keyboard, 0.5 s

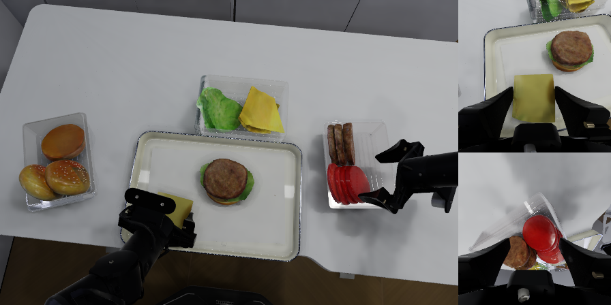R 305 689 183, -46 87 14, -50 -13 -85, 96. L -115 713 115, 16 82 55, 96 0 -28, 79. Camera 759, 1 95 33, 100 -1 0

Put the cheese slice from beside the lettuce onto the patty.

R> d1 r1 x1 L> d35 r35 w24 e5 x4
